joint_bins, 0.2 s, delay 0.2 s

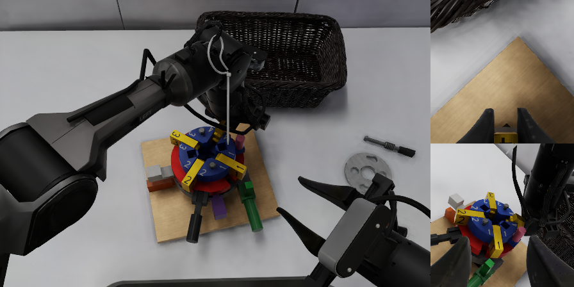R joints 75 46 -23 -81 29 68, 171 -94 246, 68 65 -33, 73 -57 37, 39. L joints -41 127 -110 5 64 -10, 383 -27 96, 21 -12 -97, -51 -86 0, 13. Camera -9 9 698, 50 -1 -87, -1 -100 1

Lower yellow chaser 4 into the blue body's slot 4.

128 128 128 128 128 128 101 126 117 149 133 106 123 0
